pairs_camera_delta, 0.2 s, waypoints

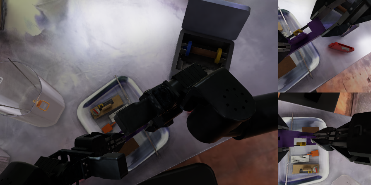R 17 66 828, -31 39 87, -55 -82 17, 30. L -54 118 856, 56 -21 80, 14 98 17, 4. Camera 1006, 0 -19 -98

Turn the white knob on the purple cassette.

R: position x=+0 y=+1 z=+0 rotation rx=-0.1 ry=+0.0 rz=-0.1 grip=-30 | L: position x=+1 y=+3 z=+0 rotation rx=+11.3 ry=-4.3 rz=+16.7 grip=-4
